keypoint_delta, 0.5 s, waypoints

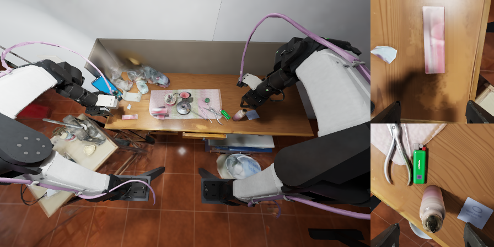R 274 413 238, -8 99 10, 74 0 67, 51. L -379 481 229, 21 98 -1, 3 -1 -100, 52. Camera 579, 0 95 31, 100 0 0

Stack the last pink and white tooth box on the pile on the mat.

R612499494490500512516501491 L573542499451505493448505502
